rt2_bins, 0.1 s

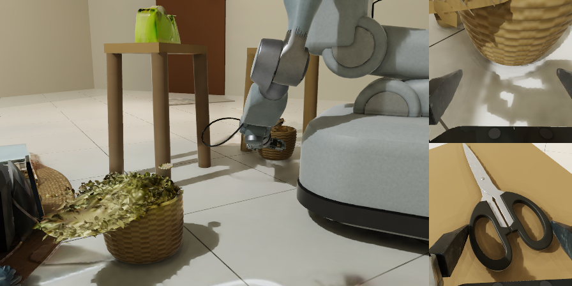R 217 -548 459, 73 -21 -65, -29 -96 0, 91. L 248 -238 57, 11 -87 -48, -99 -15 5, 101. Camera -152 1068 401, 43 -88 -23, -90 -44 0

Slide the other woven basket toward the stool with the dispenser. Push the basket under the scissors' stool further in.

0 128 128 128 127 128 128 0 133 151 130 127 133 129 1
